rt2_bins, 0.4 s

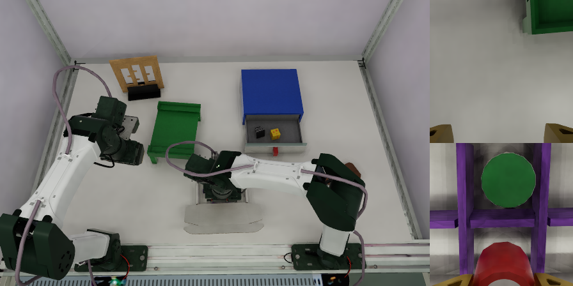R 170 -8 57, 17 0 -99, 0 -100 0, 29. L 250 256 153, 26 -5 -97, -17 -98 0, 47. Camera -168 6 954, 50 0 -87, -1 -100 -1

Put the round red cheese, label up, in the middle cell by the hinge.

0 129 130 122 131 126 127 193 128 128 128 128 128 128 124
